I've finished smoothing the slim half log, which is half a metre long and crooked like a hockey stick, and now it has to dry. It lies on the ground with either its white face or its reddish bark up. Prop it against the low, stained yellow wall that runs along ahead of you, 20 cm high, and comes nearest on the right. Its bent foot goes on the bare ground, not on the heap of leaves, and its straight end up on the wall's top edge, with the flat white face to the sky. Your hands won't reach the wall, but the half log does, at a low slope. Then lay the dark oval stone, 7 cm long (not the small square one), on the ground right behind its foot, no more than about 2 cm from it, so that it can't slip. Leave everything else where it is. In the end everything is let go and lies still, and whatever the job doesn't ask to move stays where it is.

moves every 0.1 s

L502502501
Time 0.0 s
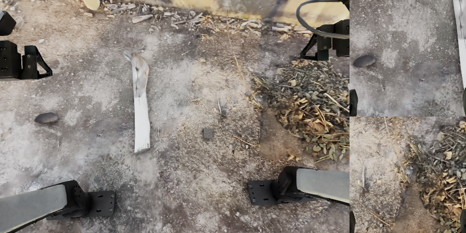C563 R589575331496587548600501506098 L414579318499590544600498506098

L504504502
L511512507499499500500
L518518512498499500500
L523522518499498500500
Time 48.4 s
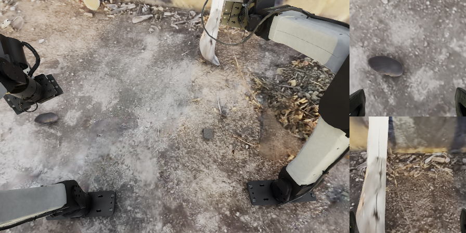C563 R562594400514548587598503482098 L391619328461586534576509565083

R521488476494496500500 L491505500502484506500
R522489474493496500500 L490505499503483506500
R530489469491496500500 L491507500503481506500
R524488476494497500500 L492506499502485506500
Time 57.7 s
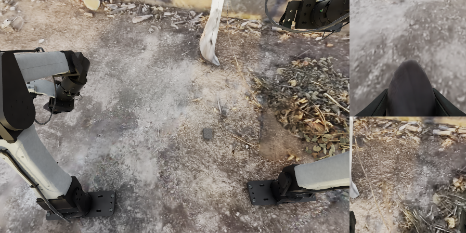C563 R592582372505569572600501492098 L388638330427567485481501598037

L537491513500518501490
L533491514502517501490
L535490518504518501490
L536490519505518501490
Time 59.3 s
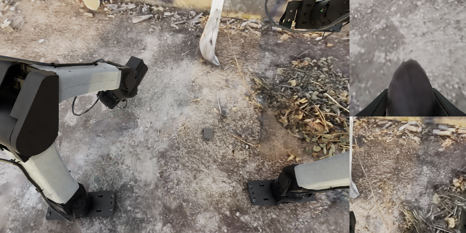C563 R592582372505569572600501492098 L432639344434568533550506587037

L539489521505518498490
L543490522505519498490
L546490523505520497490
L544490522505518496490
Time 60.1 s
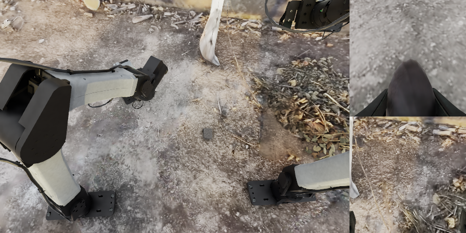C563 R592582372505569572600501492098 L455638352452568555579507561037

L553494527505521496490
L550493526505519495490
L554491526505520495490
L556490527505522494490
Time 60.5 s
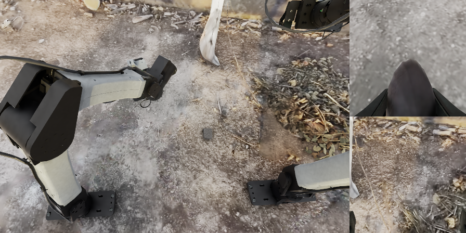C563 R592582372505569572600501492098 L466639356462569562589508546037

L553490526505520494490
L555490525505521494490
L558490526506522494490
L555489525506520493490
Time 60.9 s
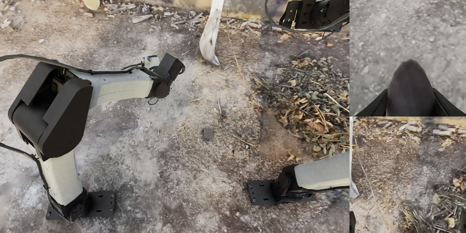C563 R592582372505569572600501492098 L476640360473570566595508531037

L558488525506521493490
L560486526506522493490
L556485524506521493490
L559485524506522492490
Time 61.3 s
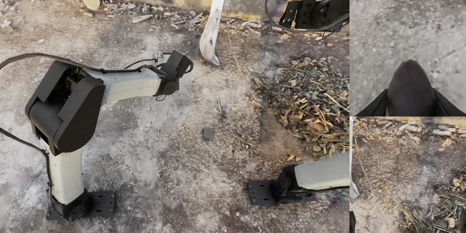C563 R592582372505569572600501492098 L488641364486571569599507513037

L561486523506523492490
L558485523506521492490
L561485522506522492490
L563483522506523492490
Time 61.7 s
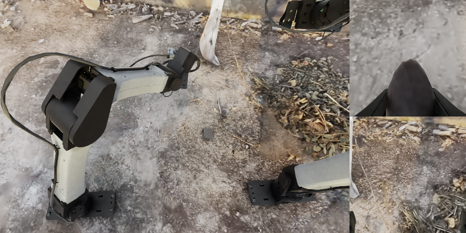C563 R592582372505569572600501492098 L500642369501573569599506492037

L559482521506522492490
L560483520506523492490
L562484520506524492490
L557485518505521492490
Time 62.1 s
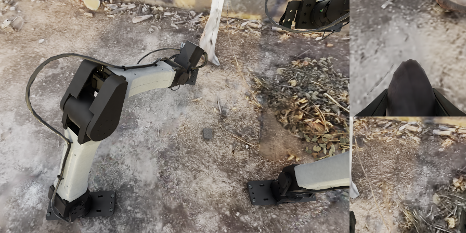C563 R592582372505569572600501492098 L513641374515572568597504474037

L554489518505519493490
L547492516504516494490
L544493517504515493490
L537492513504512493490
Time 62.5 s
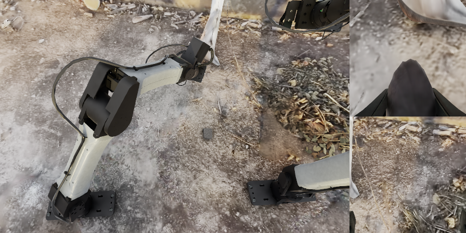C563 R592582372505569572600501492098 L521643379523572565593504463037

L532491511504510493490
L528489512505508493490
L527488513505507493490
L525488513505506493490
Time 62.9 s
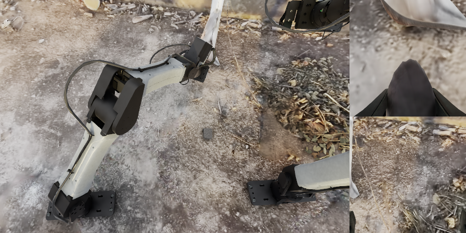C563 R592582372505569572600501492098 L525646381527573563590503458037

L522487511505505493490
L521487510505504493490
L520488511505503493490
L520486512505503492490
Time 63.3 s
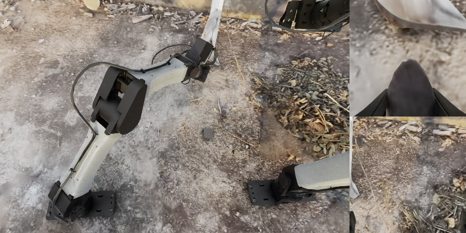C563 R592582372505569572600501492098 L527647382527573562590504457037

L519487511505503492490
L519486510505503492490
L519485509506503492490
L519484509506503492490
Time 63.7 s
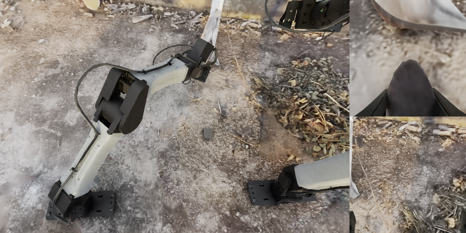C563 R592582372505569572600501492098 L527648382527574562590503456037

L518483508506503492490
L518483508506503492490
L518482508506503492490
L518483508506503492490
L516483509506503493490
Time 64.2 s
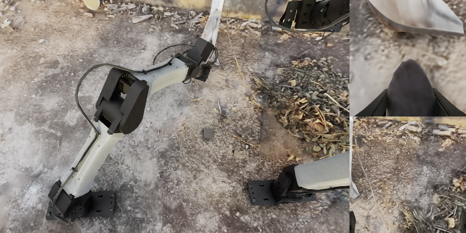C563 R592582372505569572600501492098 L529647383529573562590502455037

L513485508505502494490
L509489506504501496490
L505494503503500497490
L502498501
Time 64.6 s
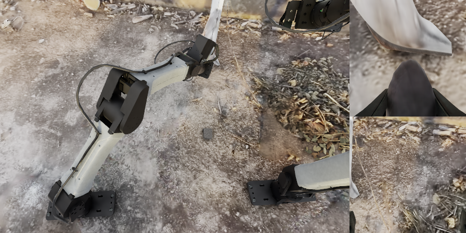C563 R592582372505569572600501492098 L532644385534568565589499454037

hold
L499503498
L498505497
L498505497
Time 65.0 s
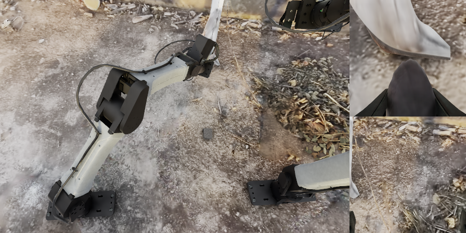C563 R592582372505569572600501492098 L532644386534567566589499454037

L498505497
L499501498
hold
L500498499
